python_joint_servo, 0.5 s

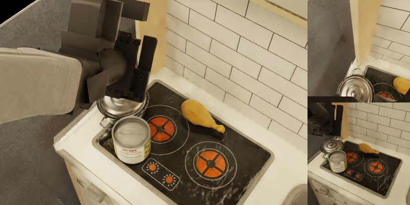R joints 22 99 50 7 0 0, 392 156 100, 69 28 -66, 37 -93 0, 66. Camera 105 -148 636, 44 36 -82, 63 -78 0
arm.servo_j([0.377, 1.731, 0.881, 0.123, -0.001, 0.002])
arm.gripper.move(0.066)

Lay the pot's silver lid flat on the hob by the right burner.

arm.servo_j([0.395, 1.876, 0.881, 0.247, 0.002, 0.004])
arm.gripper.move(0.047)
